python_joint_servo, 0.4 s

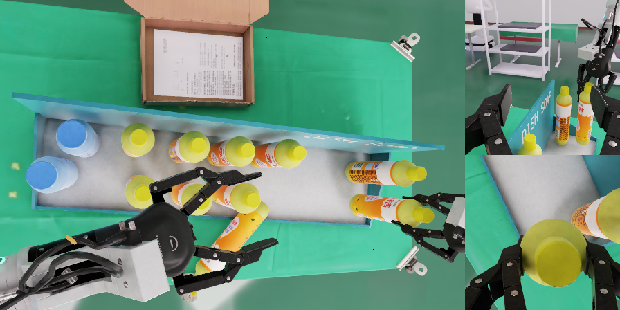R joints 127 -19 -120 76 -56 -55 19, 363 -350 215, 19 34 -92, 86 -50 0, 48. L joints -72 42 49 -54 24 80 18, 412 23 448, 22 -98 0, -98 -22 -1, 75. Camera 464 180 889, 2 -26 -96, -3 -96 26
right.servo_j([2.210, -0.330, -2.088, 1.322, -0.981, -0.957, 0.340])
right.gripper.move(0.048)
left.servo_j([-1.265, 0.731, 0.852, -0.941, 0.411, 1.389, 0.322])
left.gripper.move(0.075)

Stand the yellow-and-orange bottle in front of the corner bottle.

right.servo_j([2.149, -0.346, -2.088, 1.305, -0.953, -0.908, 0.305])
right.gripper.move(0.032)
left.gripper.move(0.076)
